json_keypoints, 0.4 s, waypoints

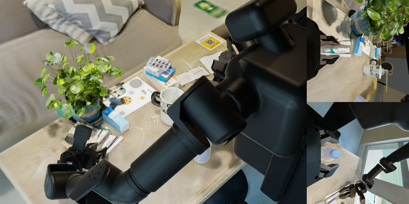R 181 -1 209, -33 80 -50, 92 39 0, 71. L 438 262 31, 29 -80 -53, -94 -34 -1, 34. Camera -334 710 1164, 51 -47 -71, -68 -73 0
{"right": {"points": [220.8, -96.3, 269.7, 138.8, -18.4, 209.1, 222.5, 17.0, 209.5]}, "left": {"points": [403.4, 358.2, 94.2, 413.0, 253.3, 30.8, 463.5, 271.4, 31.2]}}

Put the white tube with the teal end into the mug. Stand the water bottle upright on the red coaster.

{"right": {"points": [219.7, -91.1, 265.4, 155.2, -5.6, 205.7, 201.7, 14.5, 205.7]}, "left": {"points": [404.8, 355.8, 89.7, 425.4, 254.9, 26.2, 453.8, 265.1, 26.4]}}
